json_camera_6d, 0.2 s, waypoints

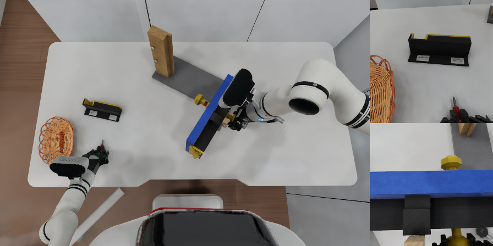R 154 -13 714, -19 14 97, 51 -83 22, 34. L -312 100 857, 2 -50 87, 100 4 0, 9. Camera 872, 1 -25 -97
{"right": {"position": [0.154, -0.013, 0.714], "rotation": [-0.837, -0.541, -0.088, 0.514, -0.830, 0.215], "gripper": 0.034}, "left": {"position": [-0.312, 0.100, 0.857], "rotation": [0.032, -0.866, -0.499, 0.999, 0.037, -0.001], "gripper": 0.009}}

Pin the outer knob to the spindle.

{"right": {"position": [0.154, -0.013, 0.714], "rotation": [-0.836, -0.541, -0.089, 0.514, -0.830, 0.216], "gripper": 0.000}, "left": {"position": [-0.309, 0.091, 0.832], "rotation": [0.024, -0.870, -0.492, 0.999, 0.033, -0.011], "gripper": 0.000}}
